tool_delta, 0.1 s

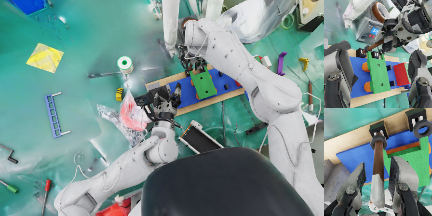R 128 920 401, -1 100 1, 100 1 -2, 31. L 34 821 262, 15 21 97, 69 -72 5, 70. Camera 1044, 0 98 22, 100 0 0

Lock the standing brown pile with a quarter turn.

R501501500500500500469 L500500500500500500501
